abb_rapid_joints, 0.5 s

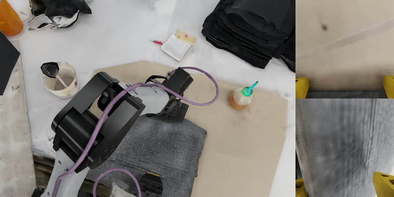R joints 79 86 15 -9 36 -14, 130 -21 53, 61 2 -79, 79 -2 61, 60. L joints -25 128 72 -18 -5 -17, 403 -2 17, 30 -4 -95, -13 -99 0, 88. Camera 101 -26 777, 38 11 -92, 28 -96 0
T_ROB_R: MoveAbsJ [78.8,86.4,15.3,-8.9,36.3,-14.1], vmax, fine, tool0;
T_ROB_R: g_MoveTo 60.3;
T_ROB_L: MoveAbsJ [-25.5,127.8,72.4,-17.8,-5.3,-17.2], vmax, fine, tool0;
T_ROB_L: g_MoveTo 87.7;

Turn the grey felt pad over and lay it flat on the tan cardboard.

T_ROB_R: MoveAbsJ [78.3,66.6,24.9,-36.8,49.3,-15.4], vmax, fine, tool0;
T_ROB_R: g_MoveTo 23.4;
T_ROB_L: MoveAbsJ [-23.3,124.8,79.3,-31.1,-4.2,-15.1], vmax, fine, tool0;
T_ROB_L: g_MoveTo 88.7;
